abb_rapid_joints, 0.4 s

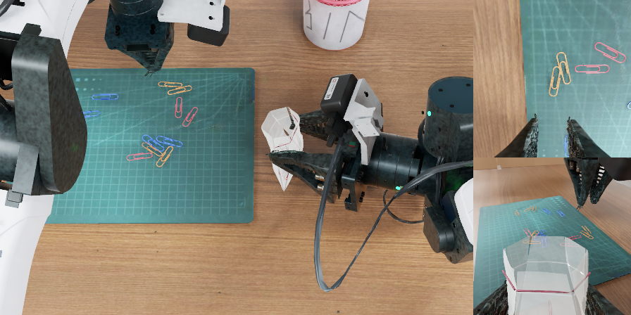R joints 13 123 40 63 -56 -15, 369 -16 70, 32 93 -19, 94 -33 -2, 48. L joints -12 151 146 -85 3 78, 492 145 63, 0 -5 -100, -100 -2 0, 22. Camera -22 7 715, 50 5 -87, 4 -100 -3
T_ROB_R: MoveAbsJ [13.2,122.8,40.2,63.4,-56.0,-14.9], vmax, fine, tool0;
T_ROB_R: g_MoveTo 48.0;
T_ROB_L: MoveAbsJ [-11.7,150.7,146.4,-84.8,2.9,78.4], vmax, fine, tool0;
T_ROB_L: g_MoveTo 21.8;

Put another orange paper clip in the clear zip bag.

T_ROB_R: g_MoveTo 42.8;
T_ROB_L: MoveAbsJ [-11.7,152.0,143.6,-81.3,0.5,84.9], vmax, fine, tool0;
T_ROB_L: g_MoveTo 22.4;
